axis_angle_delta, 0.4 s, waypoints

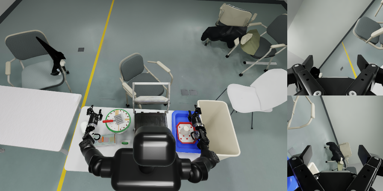R 556 -379 235, 99 10 -11, 14 -32 94, 87. L 518 456 189, 100 3 -1, 1 -60 -80, 87. Camera -135 25 1423, 55 2 -84, 7 -100 2

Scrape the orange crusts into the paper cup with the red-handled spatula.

right position: -1.8 0.3 -1.1; rotation: -0.95 0.19 0.24 10.0; gripper: 7.7
left position: -2.8 0.6 -0.3; rotation: 0.21 0.66 -0.72 9.2; gripper: 4.5
